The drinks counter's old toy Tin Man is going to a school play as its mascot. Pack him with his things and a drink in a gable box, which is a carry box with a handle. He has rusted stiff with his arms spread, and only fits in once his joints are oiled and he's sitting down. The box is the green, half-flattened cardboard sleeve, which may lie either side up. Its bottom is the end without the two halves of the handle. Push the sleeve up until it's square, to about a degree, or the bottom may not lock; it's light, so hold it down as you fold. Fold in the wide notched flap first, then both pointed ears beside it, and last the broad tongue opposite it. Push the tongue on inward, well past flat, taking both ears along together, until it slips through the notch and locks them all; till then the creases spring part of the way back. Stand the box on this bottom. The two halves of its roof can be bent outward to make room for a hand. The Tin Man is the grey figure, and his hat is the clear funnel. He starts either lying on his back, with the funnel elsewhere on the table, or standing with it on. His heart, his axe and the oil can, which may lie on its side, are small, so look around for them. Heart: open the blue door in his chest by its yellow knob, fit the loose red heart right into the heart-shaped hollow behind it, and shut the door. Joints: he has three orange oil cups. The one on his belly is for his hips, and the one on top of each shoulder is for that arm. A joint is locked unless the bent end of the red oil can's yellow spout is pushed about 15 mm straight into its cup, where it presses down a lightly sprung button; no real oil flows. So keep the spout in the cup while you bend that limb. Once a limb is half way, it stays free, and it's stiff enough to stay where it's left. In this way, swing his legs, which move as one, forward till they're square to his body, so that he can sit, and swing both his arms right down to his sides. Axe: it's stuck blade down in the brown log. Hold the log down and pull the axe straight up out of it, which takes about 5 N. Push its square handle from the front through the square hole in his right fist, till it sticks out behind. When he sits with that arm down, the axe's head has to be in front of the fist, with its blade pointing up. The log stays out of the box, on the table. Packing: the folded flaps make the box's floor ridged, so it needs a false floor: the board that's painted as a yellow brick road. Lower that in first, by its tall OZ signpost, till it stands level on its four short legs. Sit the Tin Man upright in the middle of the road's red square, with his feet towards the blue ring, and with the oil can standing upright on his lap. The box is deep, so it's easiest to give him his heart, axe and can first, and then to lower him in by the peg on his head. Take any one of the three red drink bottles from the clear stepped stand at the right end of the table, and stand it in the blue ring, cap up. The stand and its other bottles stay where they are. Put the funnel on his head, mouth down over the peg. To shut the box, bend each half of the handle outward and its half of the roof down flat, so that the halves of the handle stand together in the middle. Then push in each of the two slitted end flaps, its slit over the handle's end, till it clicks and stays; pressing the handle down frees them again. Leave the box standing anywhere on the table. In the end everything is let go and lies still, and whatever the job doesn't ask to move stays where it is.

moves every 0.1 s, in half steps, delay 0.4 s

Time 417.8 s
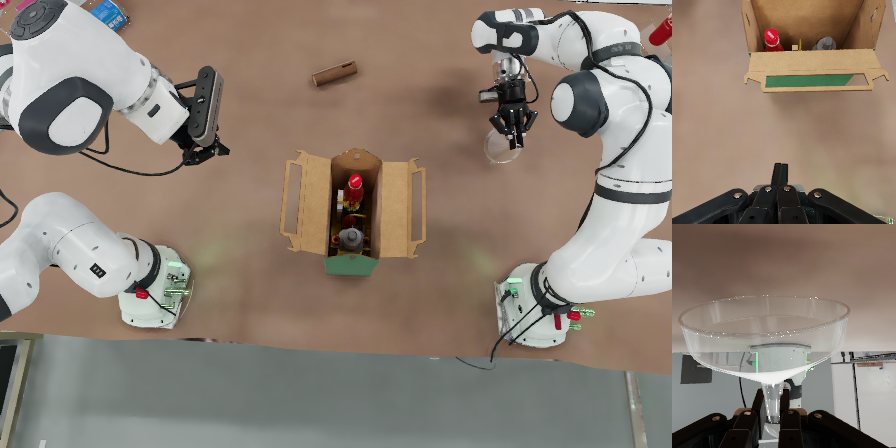C575 R627752374511528405599499511016e629660353 L445677333534594498494500400000e339630248

R493546536510502502490
R493550536510502502490
R492552538512502503490
R494552534513502501490
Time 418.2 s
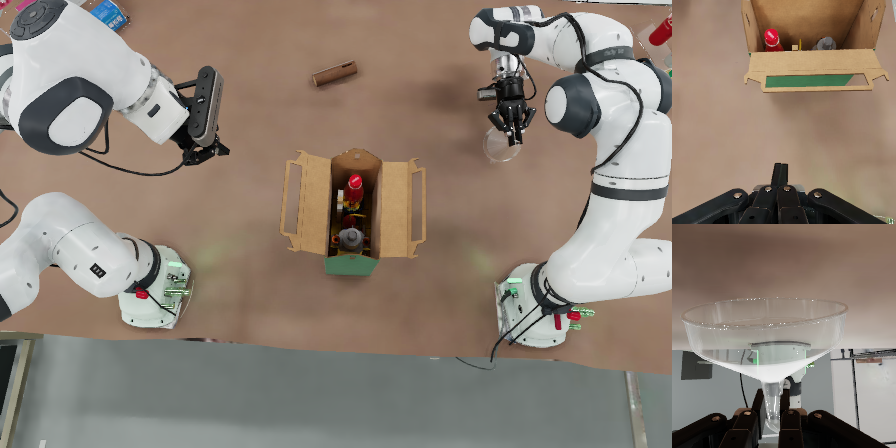C575 R627752376511526404599500511016e629665354 L445677333534594498494500400000e339630248

R493552530513502501490
R493550525513502501490
R495550522512502503490
R496548520512502503490
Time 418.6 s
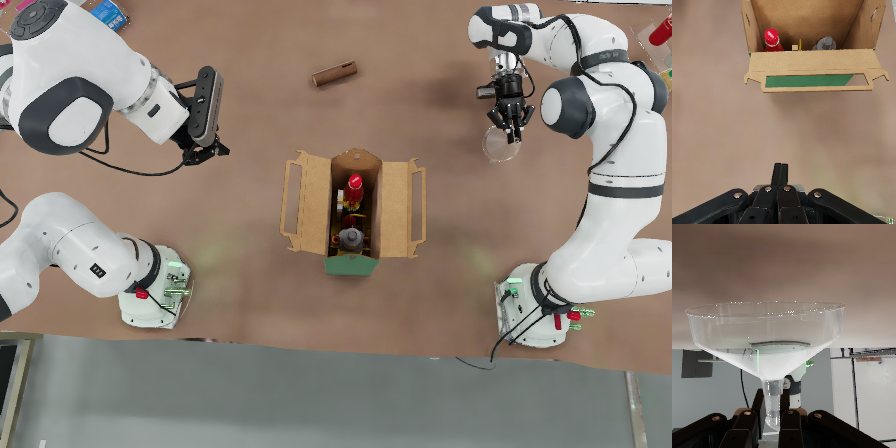C575 R627753379511526404599500511016e629668355 L445677333534594498494500400000e339630248

R495548517510502502490
R495548517510502502490
R495548515510502502490
R495548515510502502490
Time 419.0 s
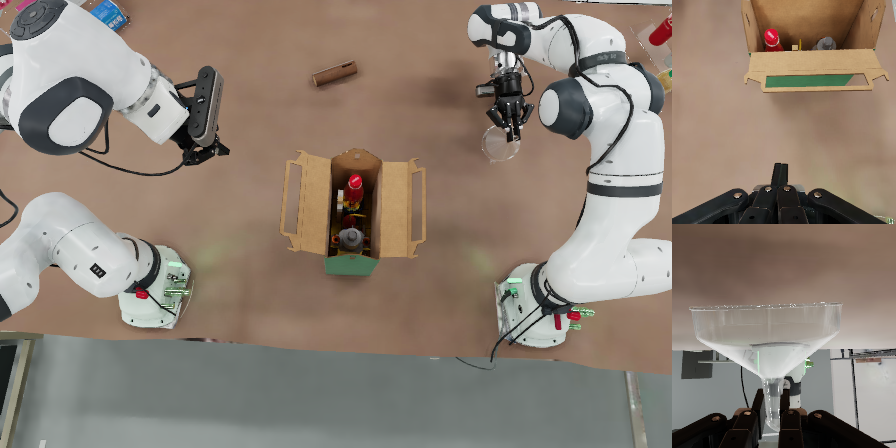C575 R627753380511526404599500511016e629669356 L445677333534594498494500400000e339630248

R495548515512502503490
R495548515512502503490
R495548515512502503490
R495548515512502503490
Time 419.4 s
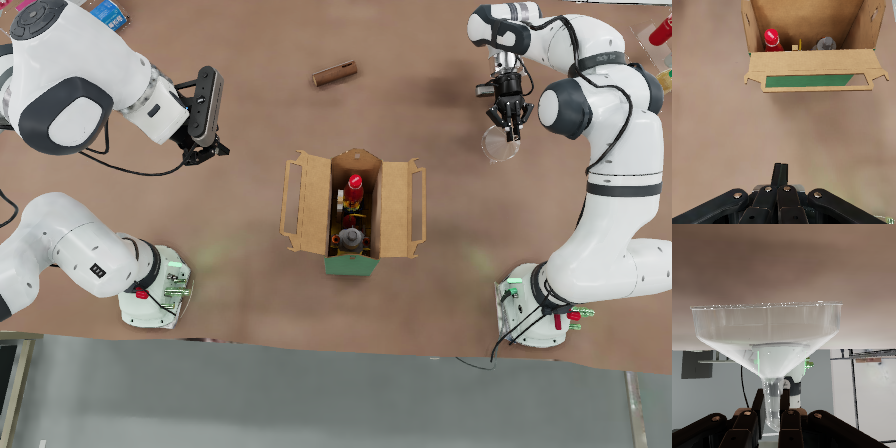C575 R627753380511526404599500511016e628670356 L445677333534594498494500400000e339630248

R495548522512502503490
R494550528512502503490
R494552534510502502490
R495552537510502502490
R495554541511502500490
R493556545513502501490
R494558548513502501490
R494560548513502501490
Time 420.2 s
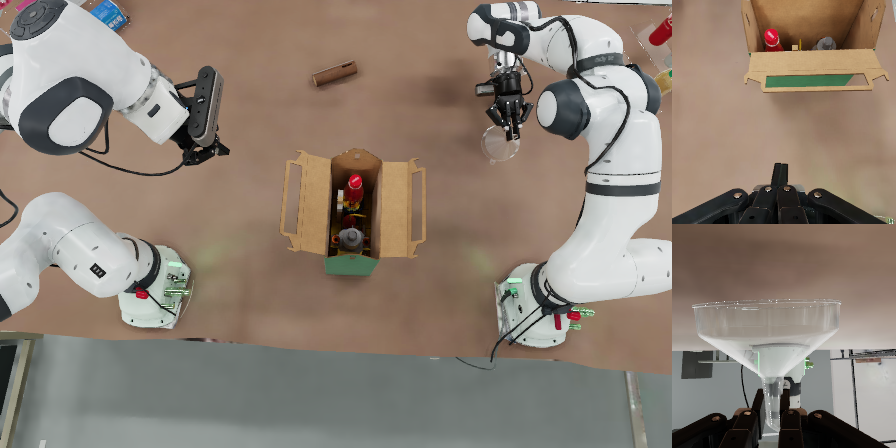C575 R627754381511526404599500511016e628673357 L445677333534594498494500400000e339630248

R496556540511502500490
R496550529510502502490
R497546523510502502490
R496544518510502502490
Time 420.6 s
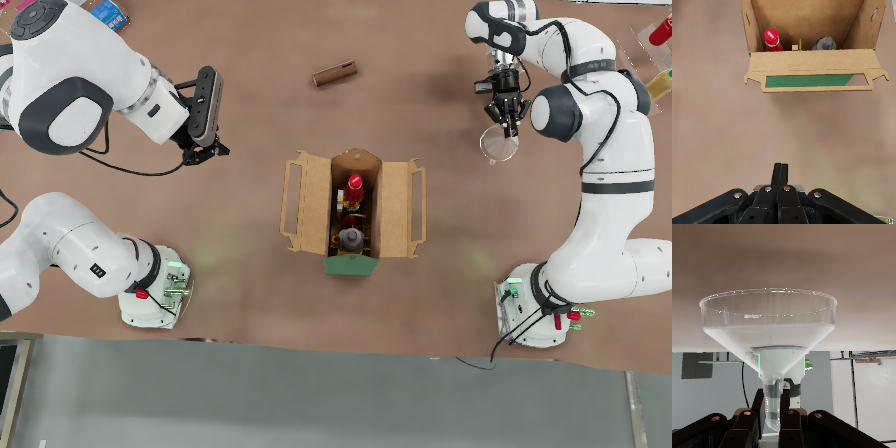C575 R626755385511526404599500511017e628678358 L445677333534594498494500400000e339630248

R497532516511502500490
R497522512513502501490
R499510508513502501490
R498500505513502501490
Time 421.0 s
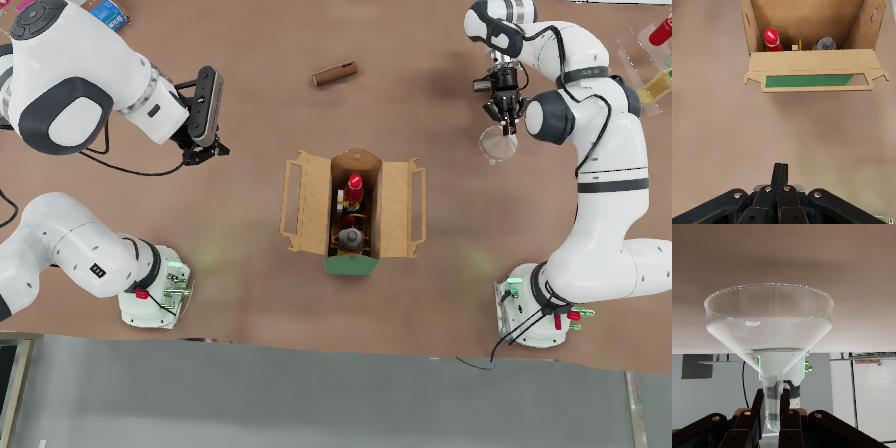C575 R626756386511526404599500511016e628683358 L445677333534594498494500400000e339630248

R498500505511502500528
R498500504510502502528
R500502500508502501527
R502506501508502501518
R503506499506502501508
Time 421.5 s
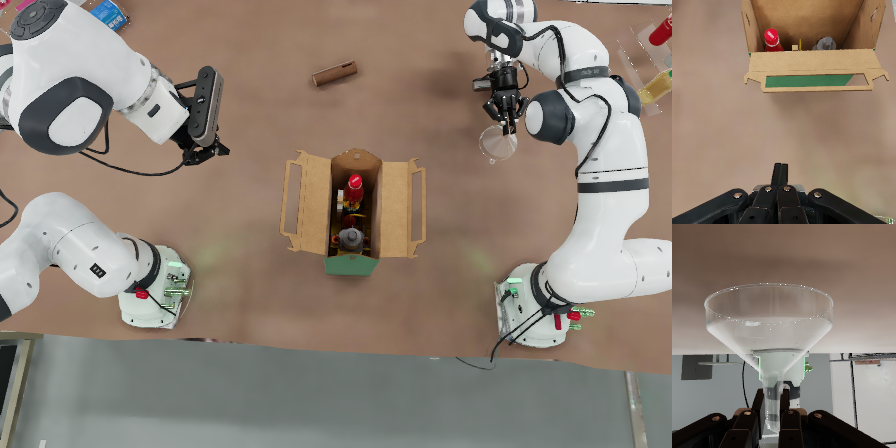C575 R626756387511527404599500512017e628682358 L445677333534594498494500400000e339630248

R503506499506502501500
R502506501506502501500
R502506501506502501500
R502506501506502501500
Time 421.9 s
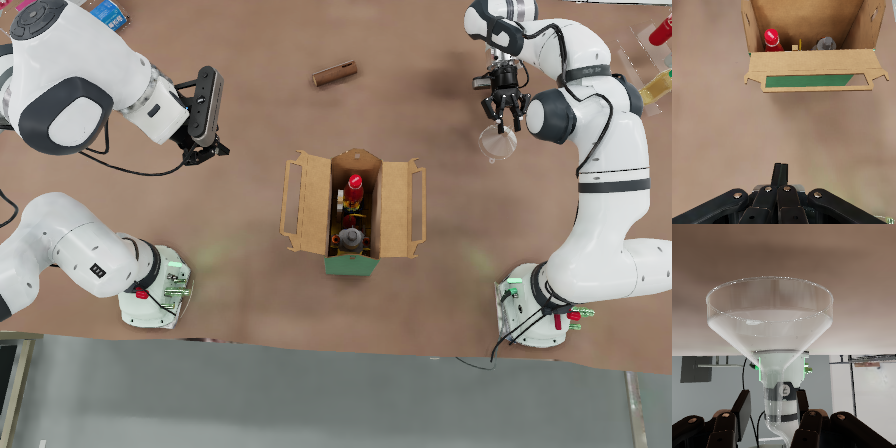C575 R626756387511528405599500512044e628681358 L445677333534594498494500400000e339630248

R502506501506502501500
R502506501506502501500
R503504499506502501500
R501500498521502503500
R501498498533502504500
R501490494543502506500
R501480487548502506500
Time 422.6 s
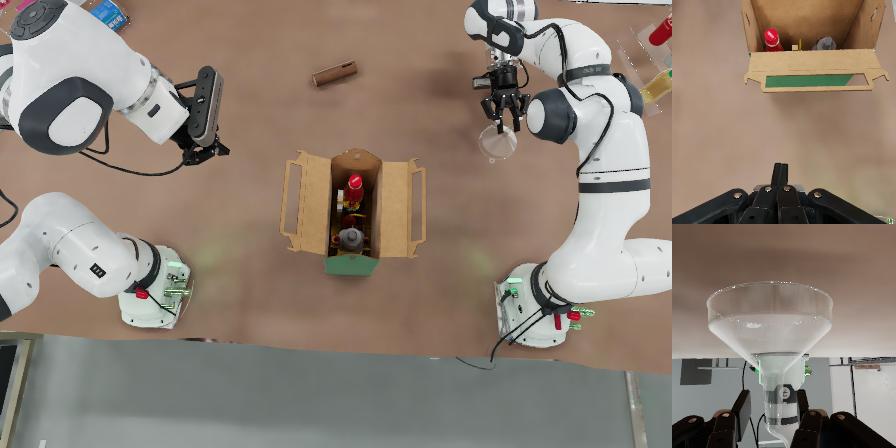C575 R626757388511530405599500512044e628678358 L445677333534594498494500400000e339630248

R503476479550502506500
R501478472551502507500
R501484468551502507500
R499488467551502507500
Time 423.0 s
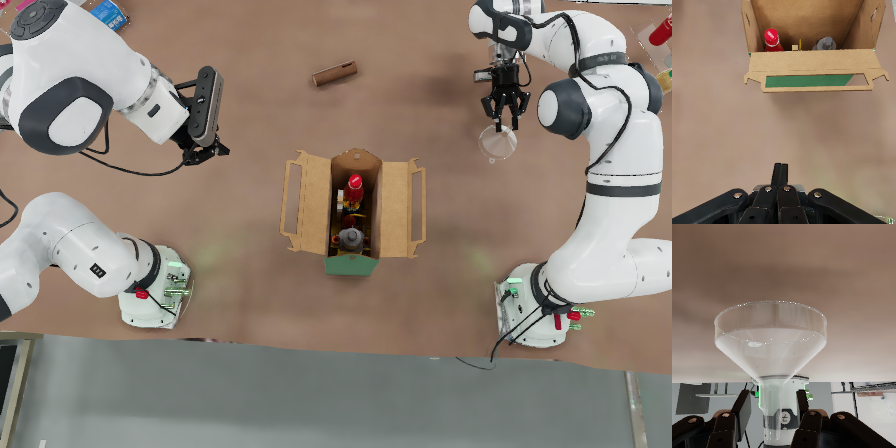C575 R626759391511549413599499512044e629664353 L445677333534594498494500400000e339630248

R498490469551502507500
R499490471551502507500
R498490475551502507500
R499490478551500507500
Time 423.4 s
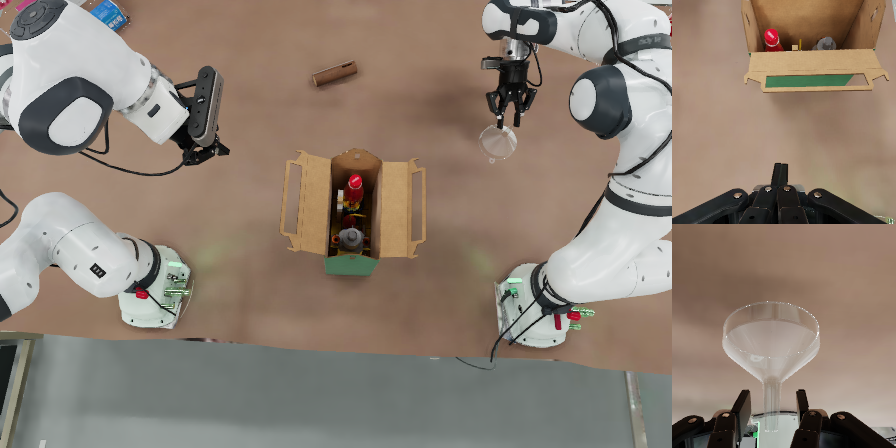C575 R626757392509571430599499511044e630642342 L445677333534594498494500400000e339630248

R498490480553500508500
R497488481553500508500
R496488483553500508500
R498486484554498506500
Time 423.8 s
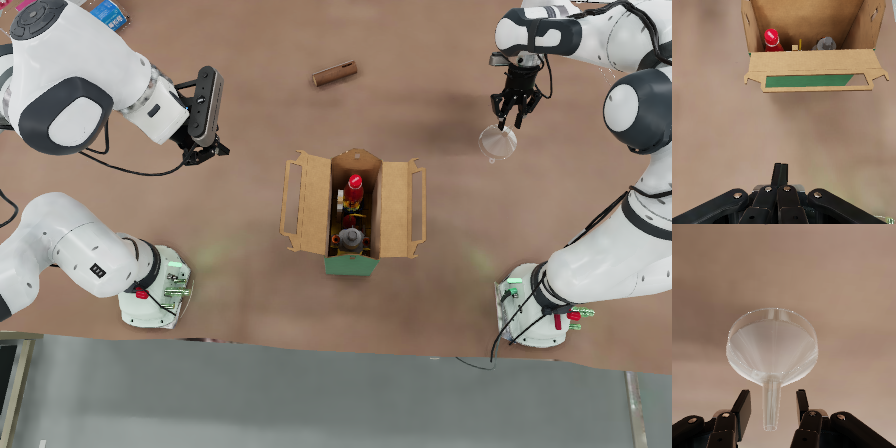C575 R626756391506587451599499510044e631627327 L445677333534594498494500400000e339630248

R497486486554498506500
R497486488554498506500
R497488488537498505500
R497488488521498503500
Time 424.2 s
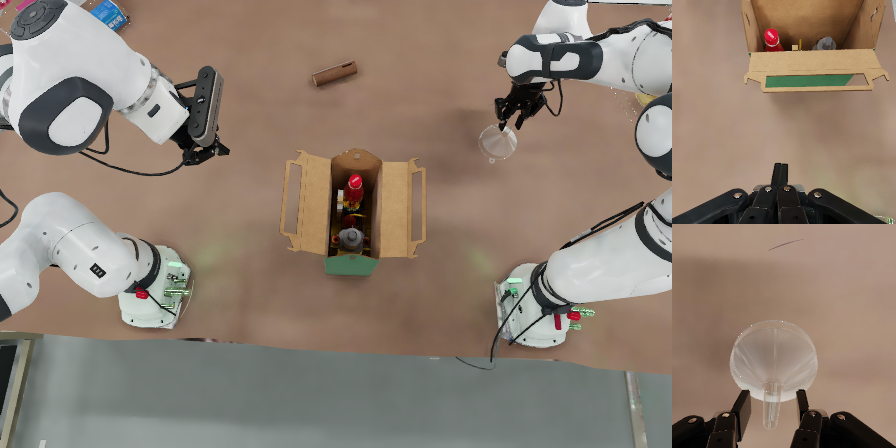C575 R626756391503597477600499509044e633617312 L445677333534594498494500400000e339630248

R495490496508496501500
R494492504
R494496508
R494498508
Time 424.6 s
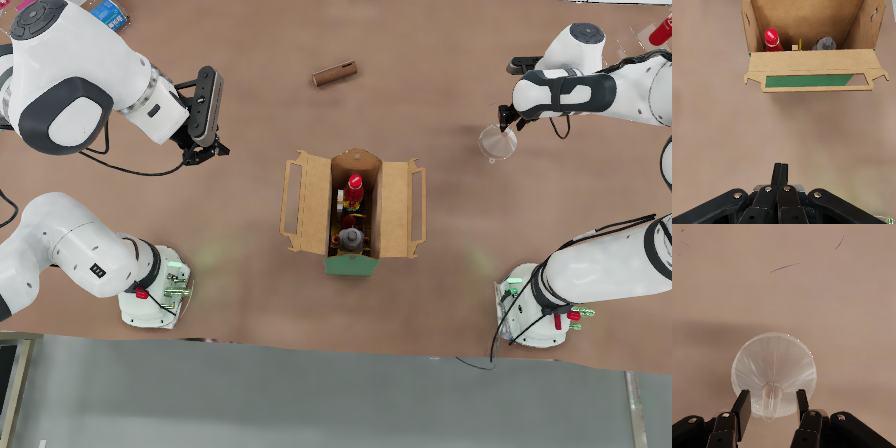C575 R626755389501600498600500509044e634613301 L445677333534594498494500400000e339630248

R494498508
R494498508
R494498508
R495500507
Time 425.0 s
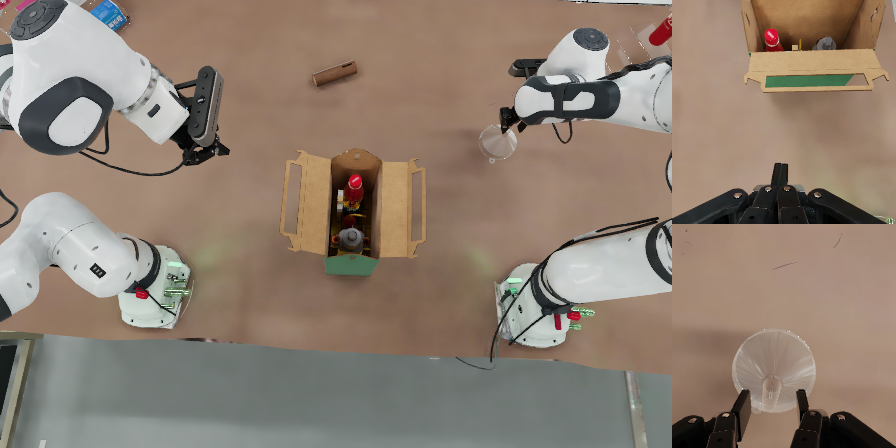C575 R626754389501600499600500509044e634612298 L445677333534594498494500400000e339630248

R495500507
R496500505
R498500505
R498500505
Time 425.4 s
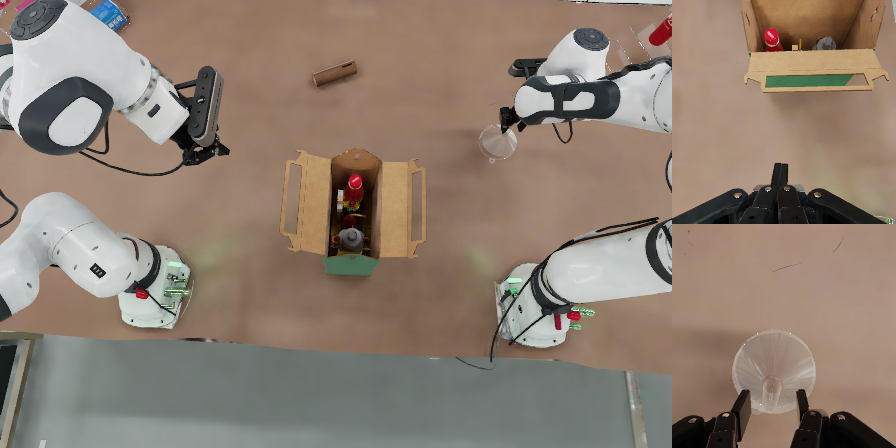C575 R626754389500600500599500510044e634612298 L445677333534594498494500400000e339630248

R498500505
R498500505
R498500505
R498500505
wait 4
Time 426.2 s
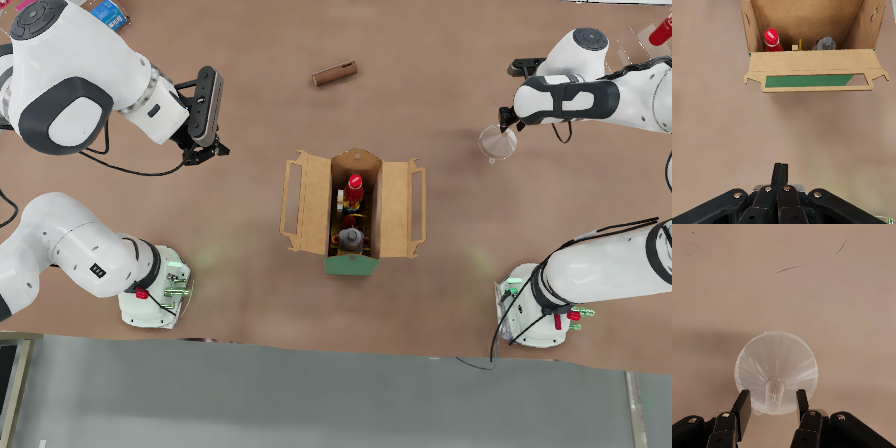C575 R625754390500600500599500511044e634612298 L445677333534594498494500400000e339630248

hold
hold
hold
hold
hold
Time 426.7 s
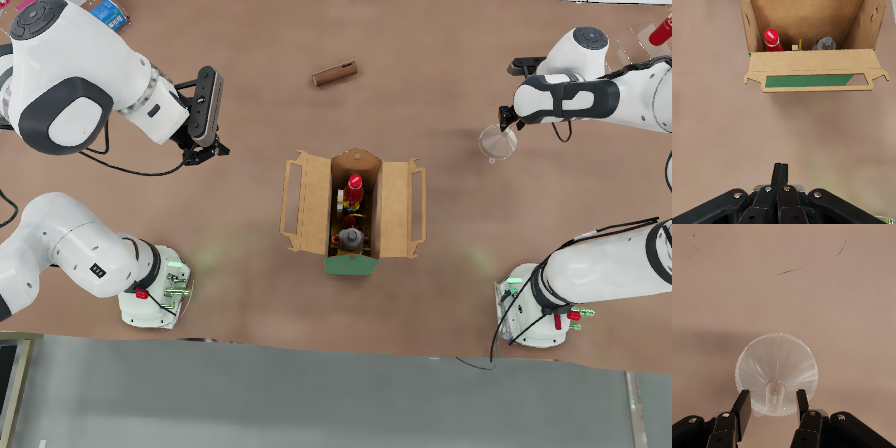C575 R625754390500600500599500511044e634612299 L445677333534594498494500400000e339630248

hold
hold
R500506496
R499514493
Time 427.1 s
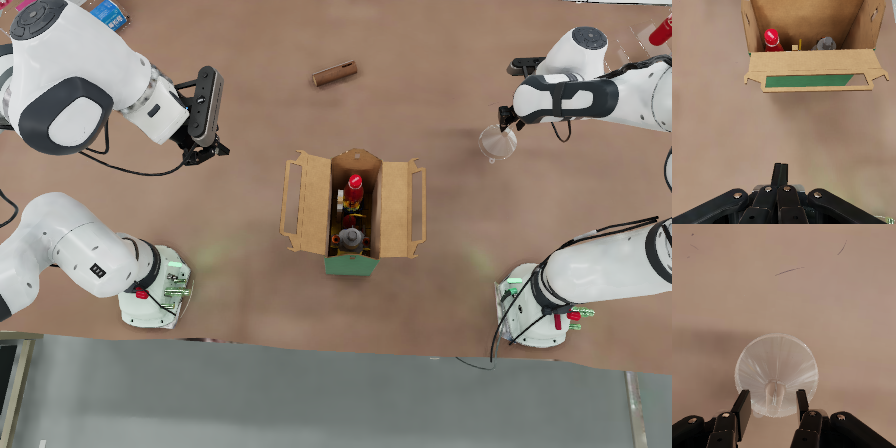C575 R625754390500600500599500511044e634612299 L445677333534594498494500400000e339630248

R499514493
R498512495
R499508497502500501460
R498504499502500501460
R500502500504500502460
R500500500504500500470
R500500500504500500480
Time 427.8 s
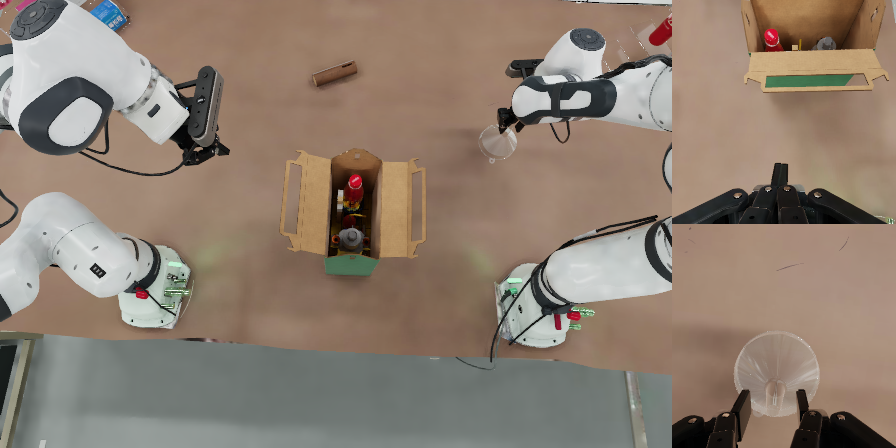C575 R625756389500600498599500511040e634613300 L445677333534594498494500400000e339630248

R500502500503500499485
R500502500503500499485
R502502501503500499485
R502500501
